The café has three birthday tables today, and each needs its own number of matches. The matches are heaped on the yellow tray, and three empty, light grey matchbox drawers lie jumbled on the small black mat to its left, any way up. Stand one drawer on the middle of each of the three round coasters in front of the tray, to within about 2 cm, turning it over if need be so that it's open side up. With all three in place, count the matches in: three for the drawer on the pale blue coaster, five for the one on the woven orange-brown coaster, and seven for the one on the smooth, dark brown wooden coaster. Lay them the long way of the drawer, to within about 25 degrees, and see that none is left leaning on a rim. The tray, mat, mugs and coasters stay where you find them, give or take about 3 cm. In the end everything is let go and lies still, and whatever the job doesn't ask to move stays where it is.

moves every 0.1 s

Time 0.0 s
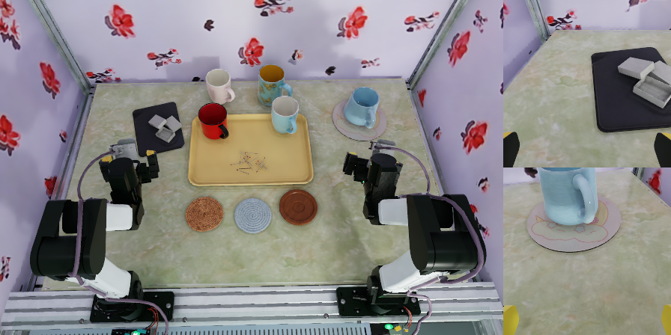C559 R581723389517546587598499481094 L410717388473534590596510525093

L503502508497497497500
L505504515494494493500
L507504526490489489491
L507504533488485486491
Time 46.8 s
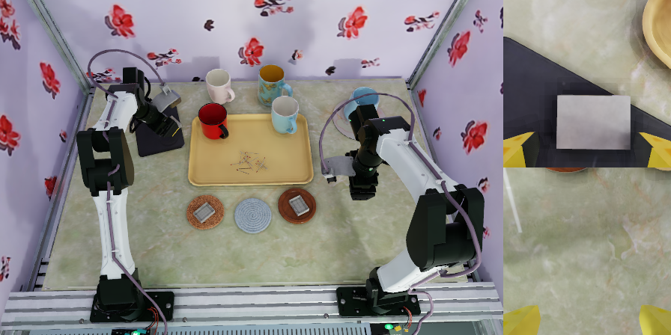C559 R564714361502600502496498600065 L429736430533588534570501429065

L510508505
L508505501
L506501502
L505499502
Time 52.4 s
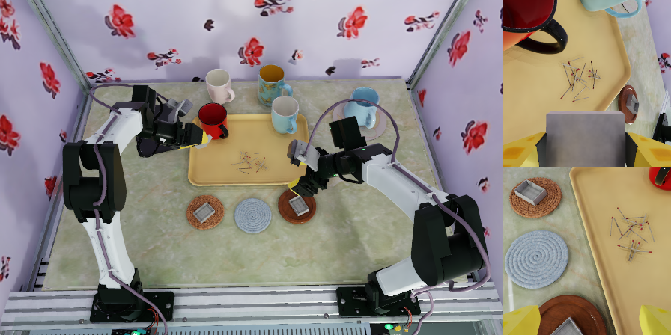C559 R521708366427566517520497598065 L463711395583554513555423466050

R444457514511504537500 L537473476489492474500
R445454514512504537500 L536472478490492474500
R446453514512504537500 L536471479490492474500
R447453514512503537500 L536470479490492474500
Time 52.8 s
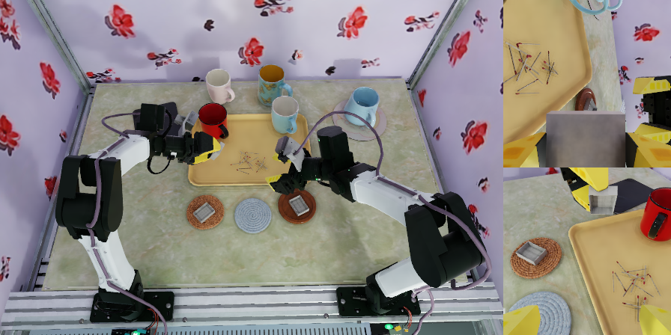C559 R506704368413543525527498596065 L473709385592536514538409484050

R462460512510502529500 L525472490495495481500
R477464509508501521500 L523470493497495482500
R489466507509501514500 L520470493499495483500
R492472504508500510500 L520476486497495483500
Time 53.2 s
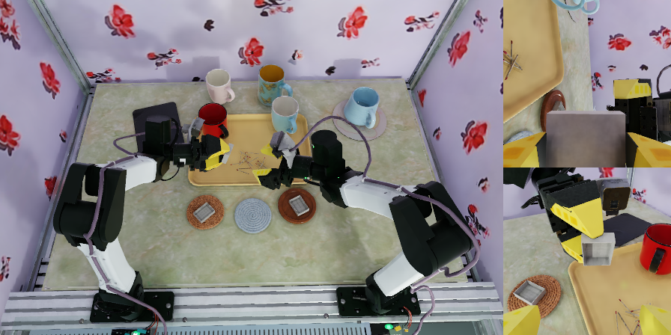C559 R500700370408528528530500596065 L479706382596524517525403494050

R494480501506499507500 L516477490500497487500
R495484500505499505500 L512475494501496489500
R495487499504499504500 L509478496502495490500
R496491498503498503500 L510484492500495491500
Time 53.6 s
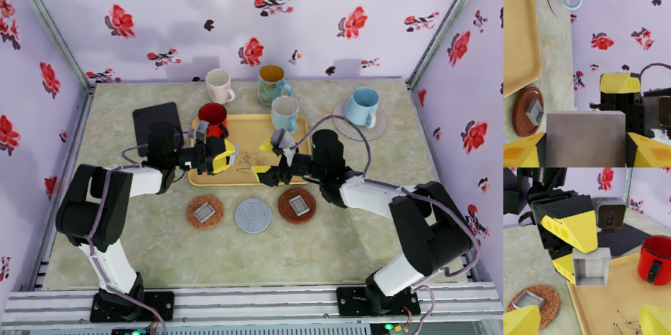C559 R499696371407523530530498595065 L485702378598513517513401499050

R498494498503499502500 L509486493500495492500
R499497499 L507487496501494493500
R500499498 L506489497501494493500
L506491496500494494500
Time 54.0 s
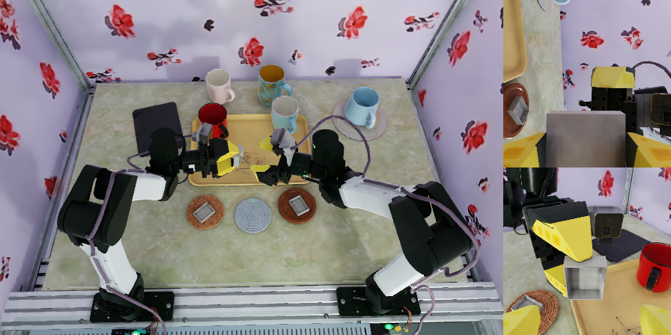C559 R498695371407521530530497595065 L487699376598508517507400501050

L506493496500494494500
L503495498500494496500
L501497500501494497500
L500498502501495498500
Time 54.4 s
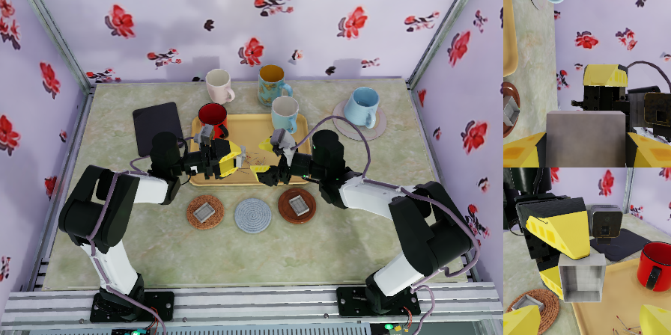C559 R499695371407521530530497595065 L489698375598505518505400502050

L500499501501495498500
L500500501501496498500
L500501501501496499500
L500501501501496499500
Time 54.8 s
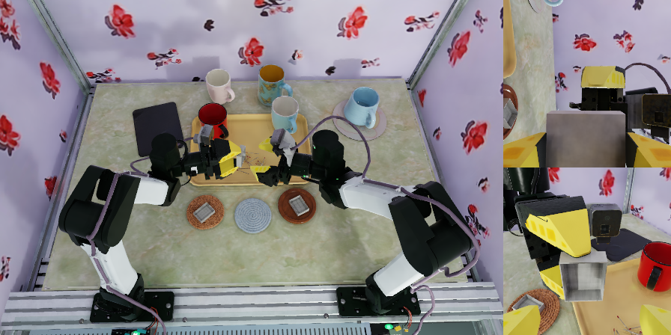C559 R499695370407521529529497596065 L489698375598504520504400502050

hold
hold
hold
hold
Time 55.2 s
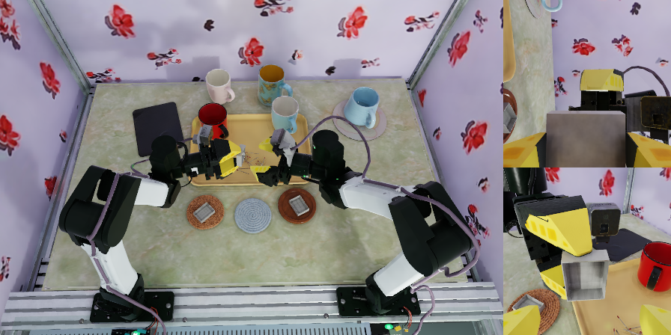C559 R499695370407521529529497596065 L488697375597503523503400501050

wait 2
L500502499
R497500500499499501500
R494501500499499502500
R492502500498498503500
R493502501499499503500
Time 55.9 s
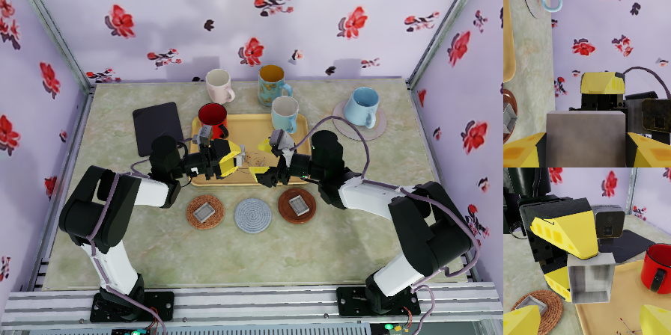C559 R498695370406520528528497596065 L488697375597503523503400501050

R495503503
R497505504
R497507504
R498508504
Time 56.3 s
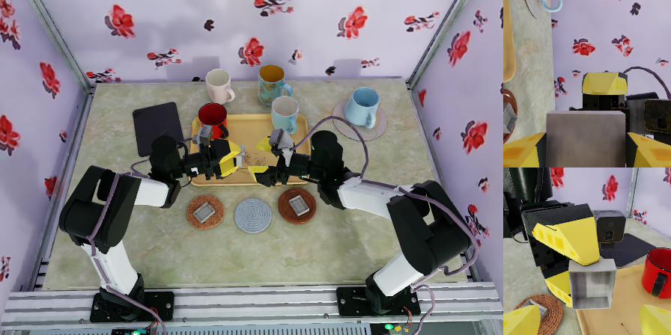C559 R497694370406518528528497596065 L488697375597503523503400501050

R498506503
R499502502
hold
hold
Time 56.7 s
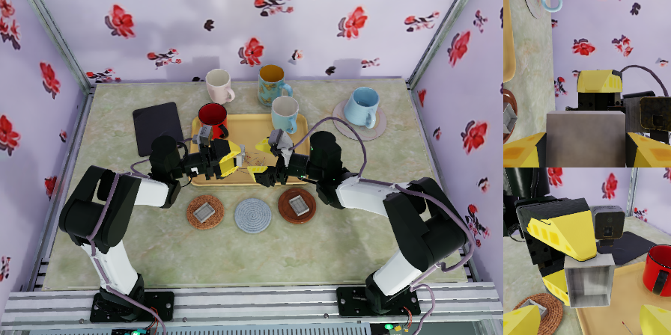C559 R497696370406518528528498596065 L488697375597503523503400501050

hold
hold
R495501502499499499500
R490502503499498499500
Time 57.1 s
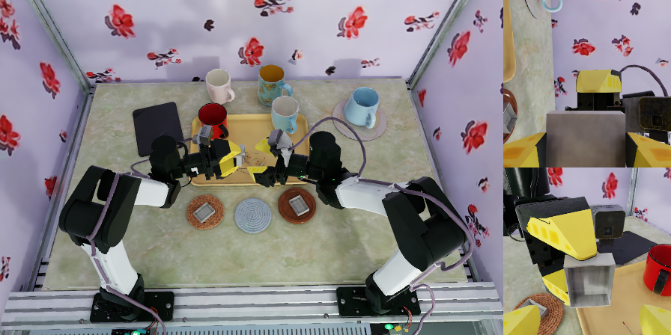C559 R496697370406519527528499596065 L488697375597503523503400501050

R486501504
R485497506500497500500
R484493508
R484493510501498501500
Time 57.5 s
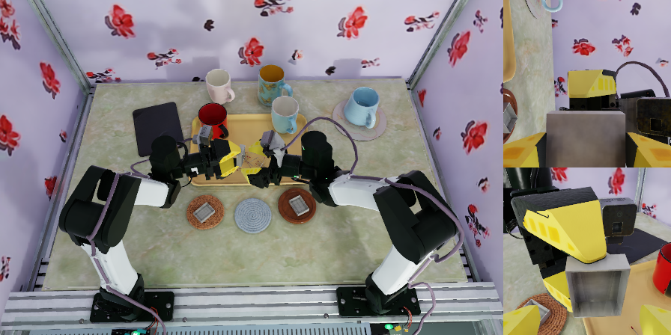C559 R492699370405520524524500597065 L488697375597503523503400501050

R488494508
R493493506
R497492505
R497490505
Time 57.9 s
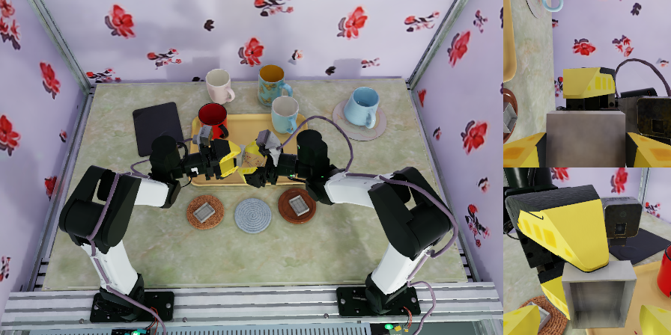C559 R490700371405520523523501597065 L488698375597503523503400501050

R497490505502500501495
R497491505502500501495
R498493504502500501494
R499497502500500500494
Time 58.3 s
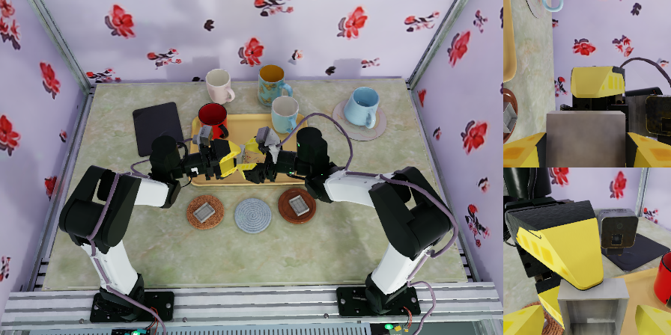C559 R489697372405519523523500597058 L488698375597503523503400501050

R500500501500500499494
R500500501500500499494
R501502500499500499494
R501503499499500499494
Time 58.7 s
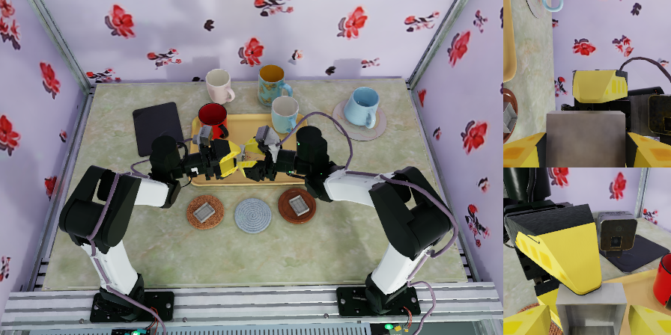C559 R489697372405519523523499597050 L488698375597503523503400501050

R501502499499500499494
R501502499500500499494
R501501500500500500494
R500500500501500500494
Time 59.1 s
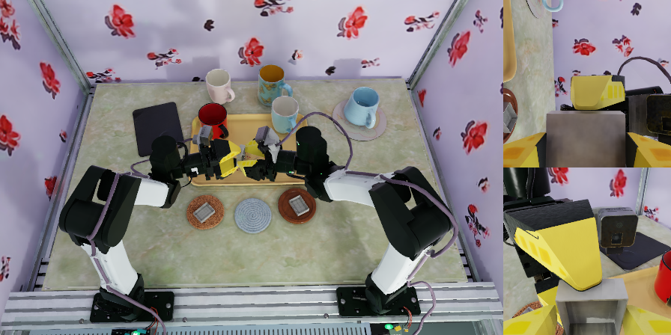C559 R489697372405520523523500597041 L488698375597503523503400501050

R500499500501500500494
R500499500501500500494
R500499500501500500494
R500499499501500500494
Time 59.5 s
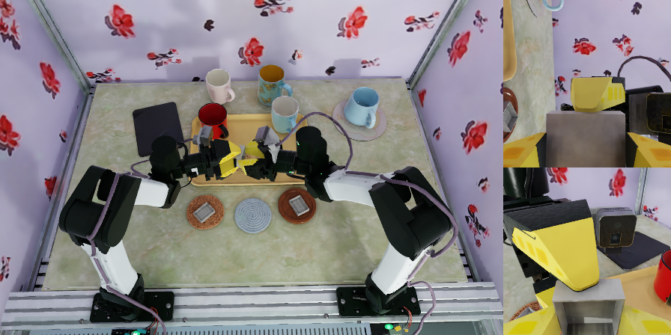C559 R489698372405520523524500597036 L488698375597503523503400502050

R500499499501500500495
R500499499501500500495
R500499499501500500507 L500499500500500500518
L500499501500500500518
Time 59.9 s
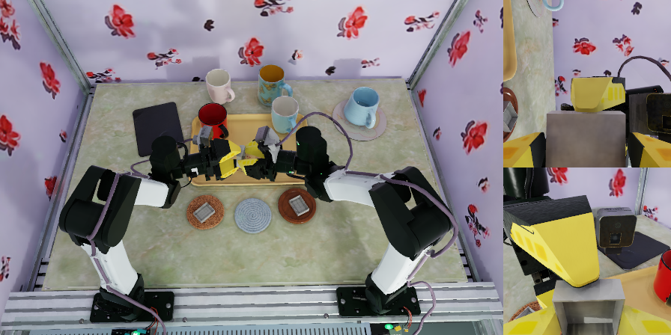C559 R489698372405520523524500597036 L488698375597503523503400502062

L500499500500500500511
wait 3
R512497498 L490499499
R524495496 L479499498
R526498492500499497500 L466500494501500501500
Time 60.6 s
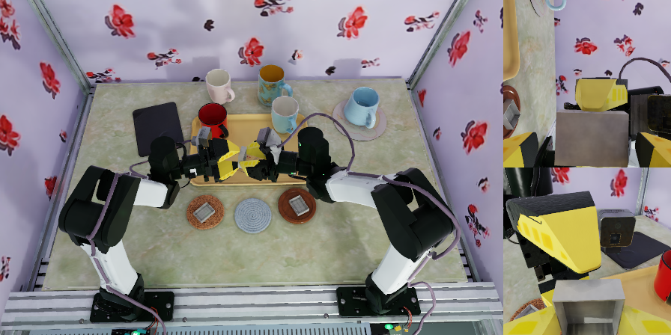C559 R490697371405520523523500597036 L488699375597504523503400503067

R525500491501497493500 L457499490502500502500
R518505489501495490500 L456495486503502503500
R512513487500494486500 L459496481505504507500
R507515488500493484500 L461502478505505510500
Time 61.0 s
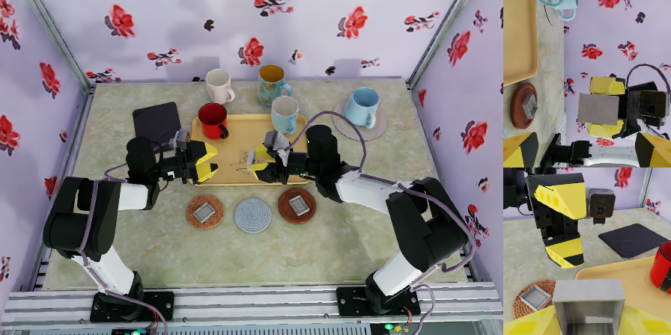C559 R496698369406528520519495598036 L472700374596509526509400502067

R504512490501493484500 L461510476503505512500
R503509491503493483500 L461515475501505513500
R503509491503493483500 L461515476500506513500
R503510490503493482500 L462513473500506513500
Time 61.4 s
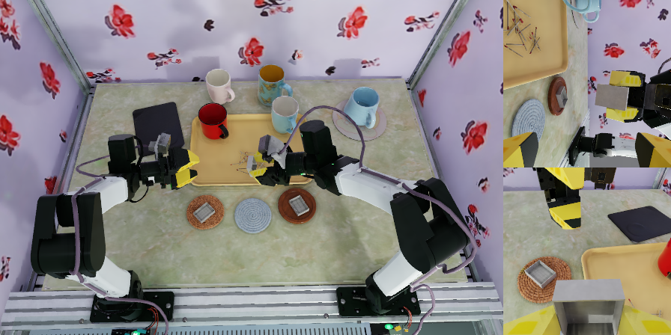C559 R496701367410541514510489599036 L459705371594523527524403499067

R504511491503494482500 L460512469500506513500
R505513491503494481500 L457514467500506513500
R505515491502495480500 L456517467498505514500
R505516492502495480500 L458517466497505514500
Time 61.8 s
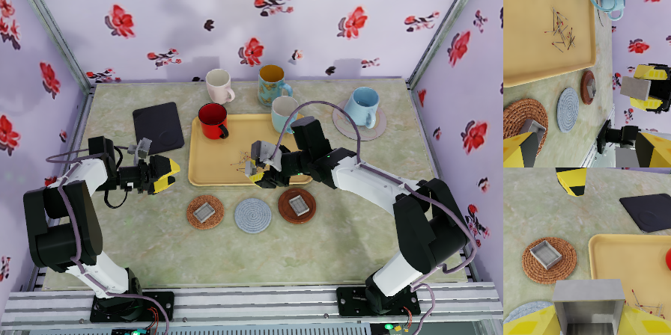C559 R496703364417554510501483599036 L445710367589536527539408496067

R506518492501495480500 L462514465498506513500
R507521492501495479500 L465511469498505512500
R507526491501494476500 L478505477498505508500
R507529490501493473500 L490499484498504503500
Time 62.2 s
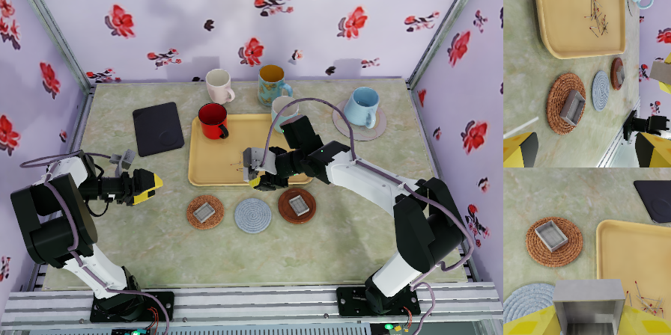C559 R495705362425565509493478597036 L434715361584548526550414494067

R508530489501493471500 L499495490497503500500
R510530489501493470500 L501494494497501498500
R512530488501493469500 L502493496496500497500
R513531488502493469500 L501493497496499496500
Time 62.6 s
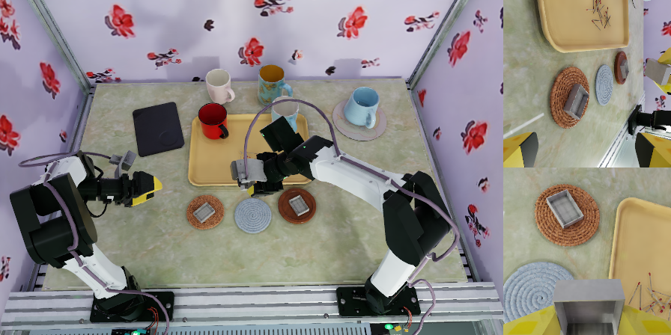C559 R494711359444582506476476594036 L433715359584550523552415492067

R514530488502493469500 L501494497496499496500
R516529488502493468500 L502495497497499497500
R516527490502493468500 L501496498498499498500
R517527490503493468500 L500497500
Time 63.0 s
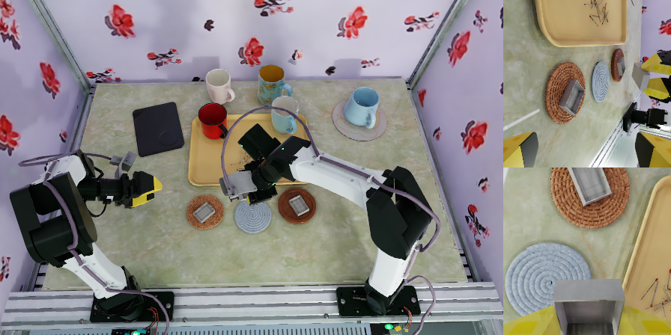C559 R493716355465593507462479590036 L434714358585549521551414495067

R518526489503493468500 L500497501
R519526489503493467500 L500497502
R519523490503494469500 L500498502
R520521492503495471500 L500498502
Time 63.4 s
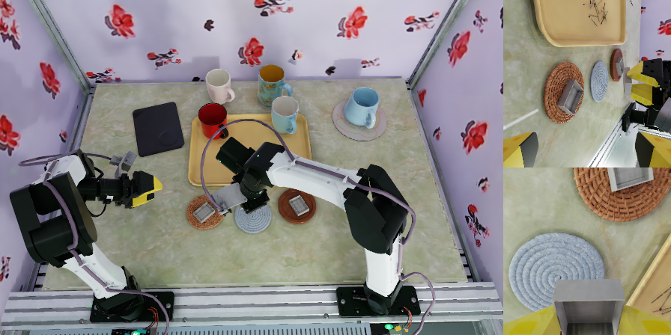C559 R492722352487599511449484585036 L434714358585549521551414495067

R521518493502496474500 L500498502
R520513496501498479500 L499499501
R519511496501498481500
R519511496501498480500
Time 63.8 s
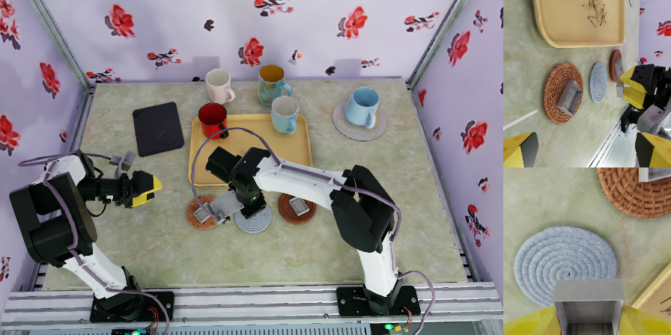C559 R493725351499599514444488582036 L434714358585548521550414495067

R517513494501497479500
R517514493500496479500
R519512494499498482500
R519507497499499485500
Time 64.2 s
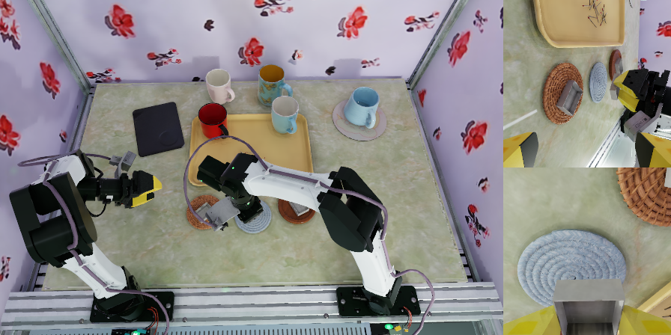C559 R493727349509598516440493579036 L434714358585548521550414496067

R519505499499501488500
R517504499499501489500
R517505498498501490500
R516505497498501490500
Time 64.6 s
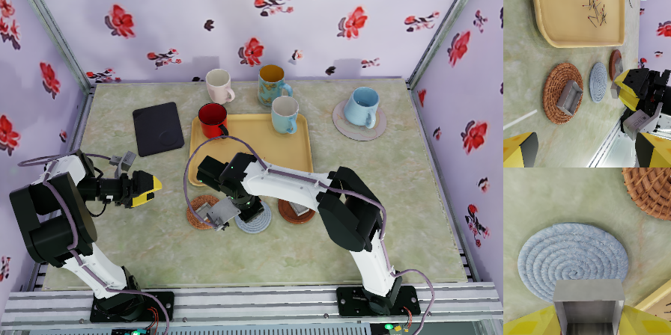C559 R493727350511598517439493579036 L434714358585548521550414496067

R514505497498501491500
R512504497498501493500
R508501498499500496500
R504499499
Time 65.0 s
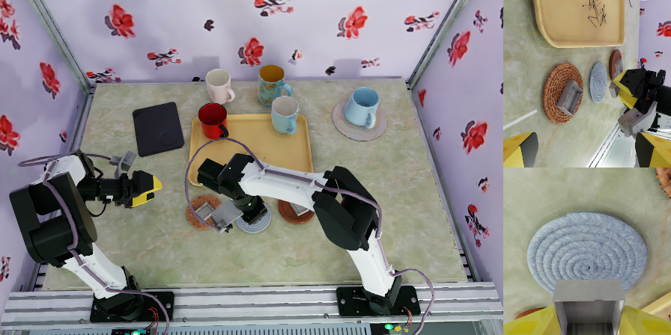C559 R497729349518597515439499579036 L434714358585548521550414496067

hold
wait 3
R499506502
R499512502501500499500
R499518503
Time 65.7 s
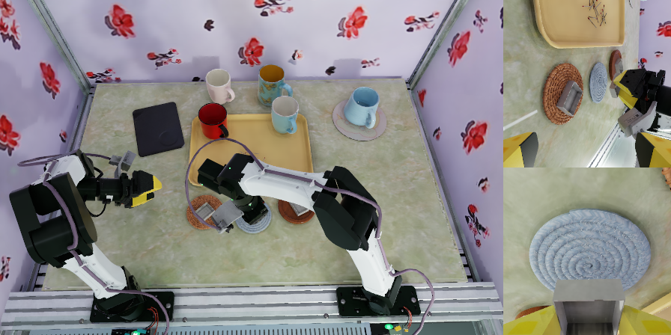C559 R497729349520597515439500579036 L434713358585548522550414495067

R499523503502500498500
R499524503501500498500
R500523501500501497500
R500518500
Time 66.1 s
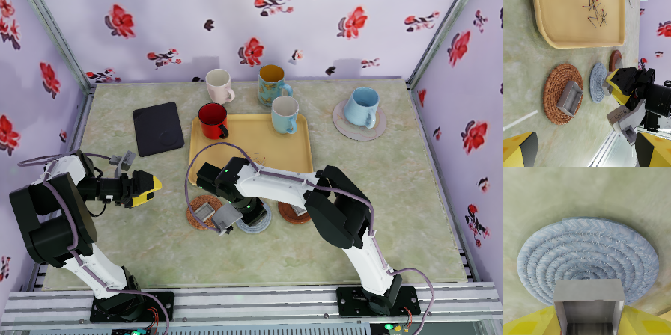C559 R497734350523596515439502579036 L434713358585548522550414495067

R500513500
R498507500
R498506501
R498506501
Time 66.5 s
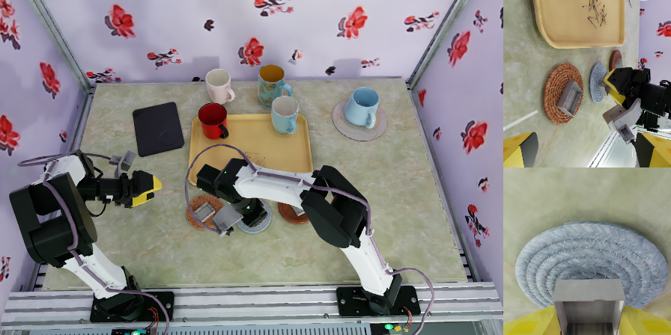C559 R498735350524596515439503579036 L434713358585548522550414495067

R498506500
R499505500501501501516
R500505499501500500516
R501504498500500500510
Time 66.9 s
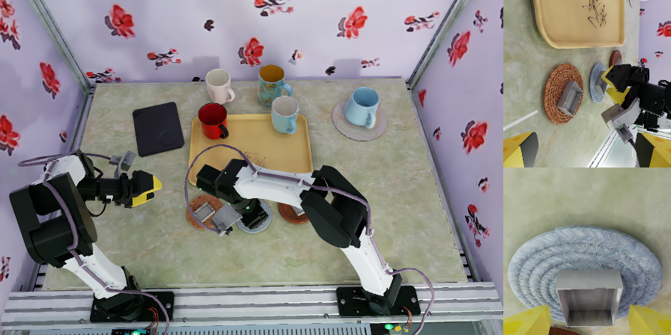C559 R497736350523596516439501580051 L434713358585548522550414495067

R501503498
hold
hold
R500489499
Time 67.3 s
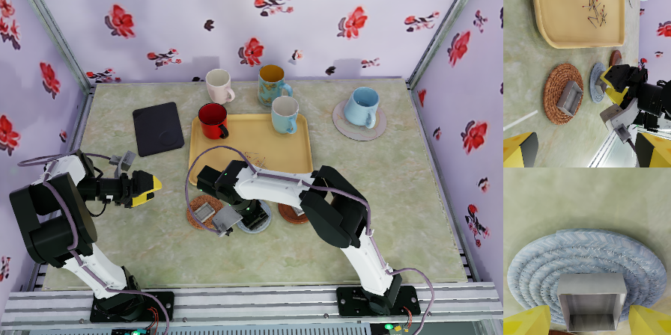C559 R497737350523596516439501580051 L434713358585548522550414495067

R500479499
R501465506499502502500
R501452513499505504500
R500458527499510510496
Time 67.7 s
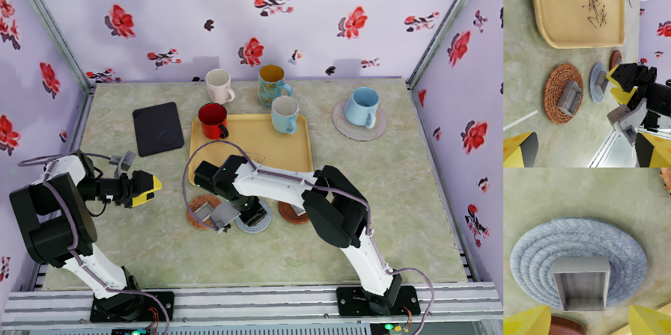C559 R495731352521596516440500580051 L434713358585548522550414495067

R504470537497515513500
R507481527496513511500
R503485529496513513500
R497490530495514515500
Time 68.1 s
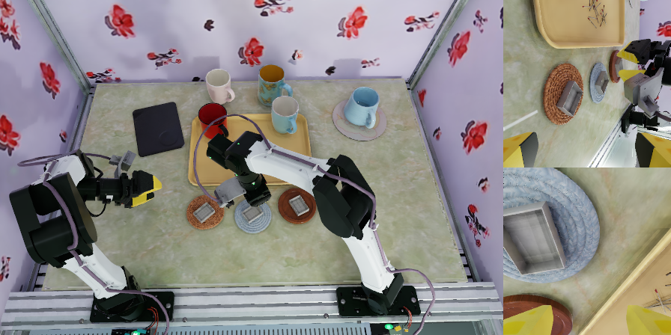C559 R499728362516598513452496588048 L434713358585548522550414495067

R492490524496511514500
R493494531496513516495
R493497536496514517495
R490496530497511516494
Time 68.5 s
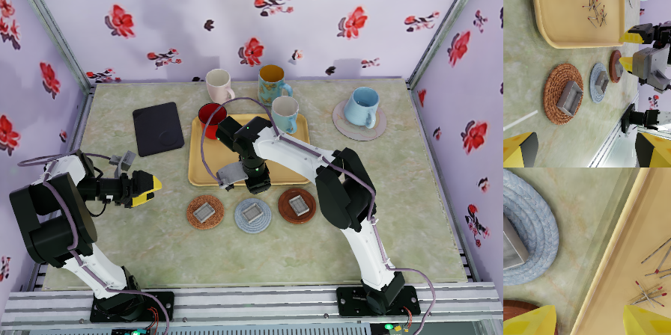C559 R499727370507599508464495593044 L434713358585548522550414495067

R489495536498513518494
R489494538498514519495
R487493532499511517500
R489494537499513518494
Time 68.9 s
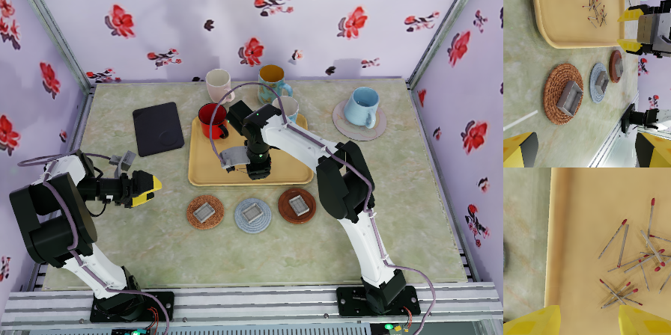C559 R499728381496600506479493598037 L434713358585548522550414495067

R489493539498515520495
R488492533499512517494
R490492534499512517494
R490491531499511517494
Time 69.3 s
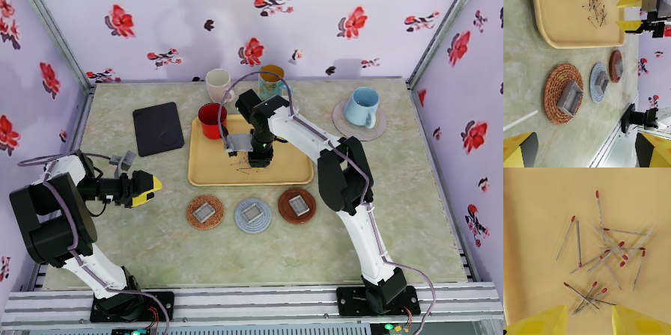C559 R499729390487599506492493599029 L434713358585548522550414495067

R488491532499510517494
R490491527500508515494
R492495522499507513494
R492497517499505511495
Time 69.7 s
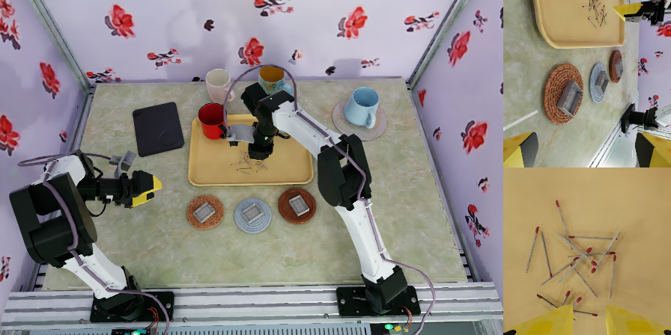C559 R498730396479598505502495600021 L434713358585548522550414495067

R491498516499504510500
R491498516500504509500
R492497516500504509500
R493496516500503509500
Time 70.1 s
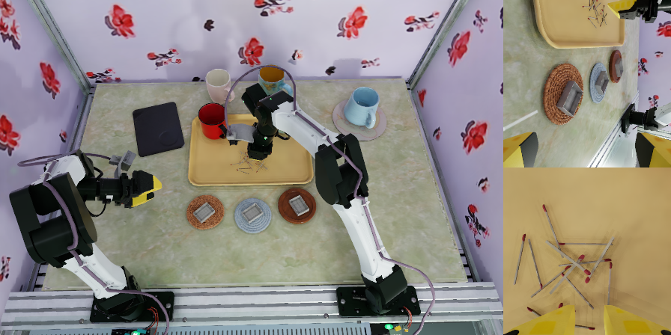C559 R497733398477597503506498600019 L434713358585548522550414495067

R493495516501503509500
R494494515501503509500
R494493513501502508500
R494491512501501508500
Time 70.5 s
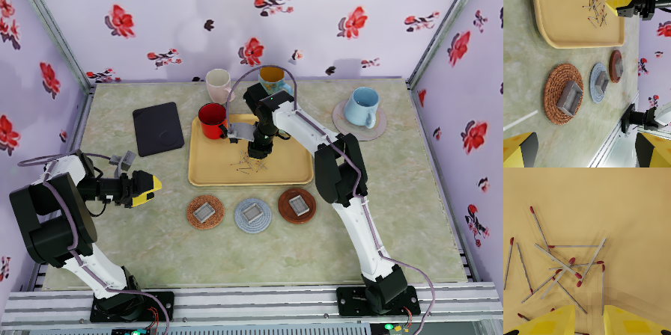C559 R497735399476597503508499600019 L434713358585548522550414495067

R493491511502501507500
R494490510502501507500
R494490510502501507500
R494490510502500507500
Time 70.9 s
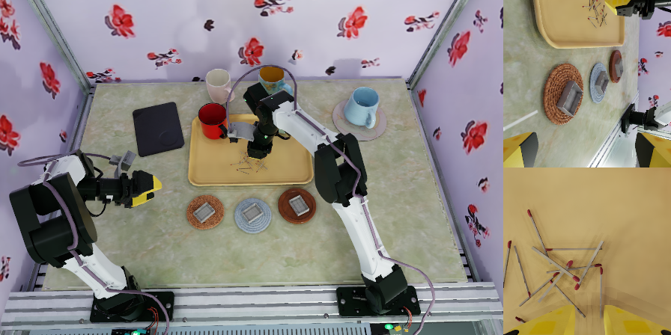C559 R497735400475597503508499600019 L434713358585548522550414495067

R495490509502500506500
R496493507501500504500
R497497503
hold
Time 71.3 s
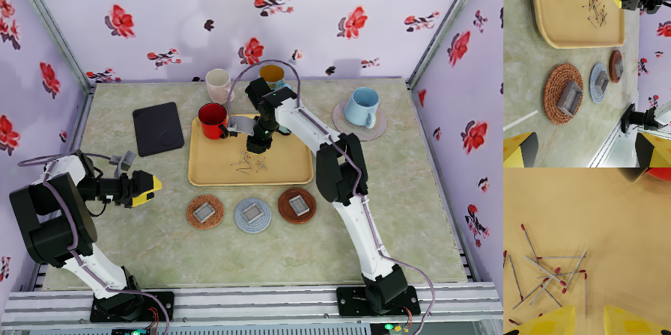C559 R496732403470595505509497600019 L434713358585548522550414495067

R500503497
R501503497
R501502498
R501502498
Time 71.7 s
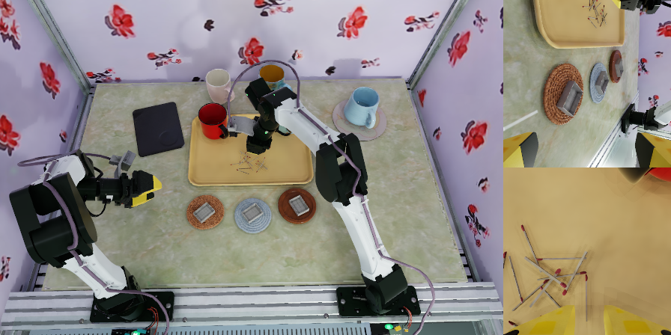C559 R496732402470595505509498600019 L434713358585548522550414495067

R501501498
R501500498
R501499499
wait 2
R500504500
R501510501499500499500
R501514500
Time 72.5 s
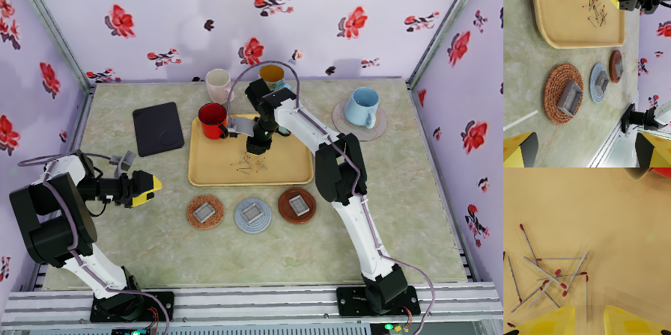C559 R496733402470595504509498600019 L434713358585548522550414495067

R501517499498500498500
R502517498497500498500
R502518498497500498500
R502513499
